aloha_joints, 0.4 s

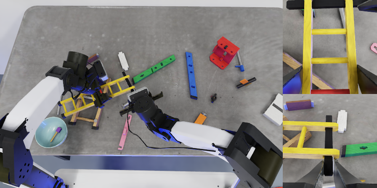R joints 54 105 55 20 23 13, 350 50 102, 77 40 -49, 45 -89 -2, 10. L joints -13 96 70 -42 23 48, 354 155 107, 22 -46 -86, -91 -42 -1, 61. Camera 13 15 839, 41 1 -91, 2 -100 0
[-0.231, 1.673, 1.218, -0.725, 0.403, 0.841, 0.69, 0.937, 1.840, 0.966, 0.348, 0.397, 0.235, 0.12]

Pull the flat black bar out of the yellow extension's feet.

[-0.230, 1.671, 1.217, -0.720, 0.393, 0.828, 0.23, 0.955, 1.806, 0.917, 0.355, 0.406, 0.237, 0.00]
